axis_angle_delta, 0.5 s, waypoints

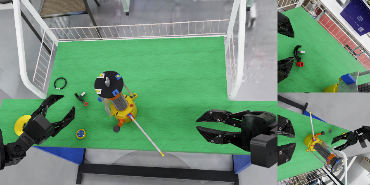R 355 -227 210, 22 84 -50, 86 8 51, 14. L 450 210 73, 81 -26 -52, -54 -67 -51, 47. Camera 160 -200 874, 38 19 -91, 10 -98 -16

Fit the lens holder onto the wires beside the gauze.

right gripper: 1.5
left position: 3.0 -0.8 -1.9; rotation: -0.14 -0.71 -0.69 0.6; gripper: 1.9
